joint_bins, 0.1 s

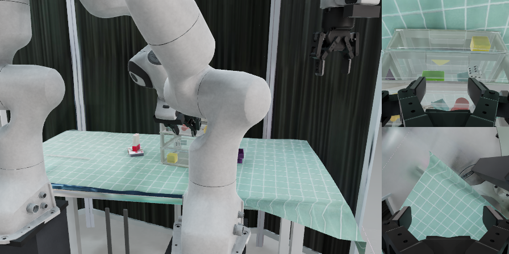R joints -30 -41 -18 -142 -13 102 56, 203 -528 373, -1 -1 -100, -61 79 0, 85. L joints 8 5 -51 -145 87 158 21, 376 -105 141, 57 -9 -82, 16 99 0, 53. Camera -732 -339 468, 95 18 -26, 19 -98 0

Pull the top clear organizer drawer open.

128 128 128 128 128 128 128 255 126 122 127 123 124 131 127 170
